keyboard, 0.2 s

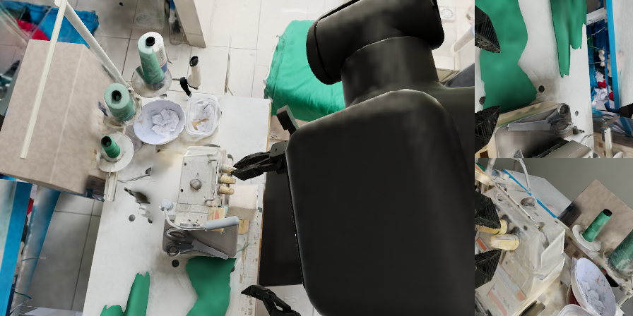R -5 817 150, -88 43 -18, 21 72 66, 30. L 4 800 -204, -69 71 15, 20 0 98, 70. Camera 1012, 0 98 22, 100 0 0

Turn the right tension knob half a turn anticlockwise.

R> d11 s3 k8 e1 j1 z3
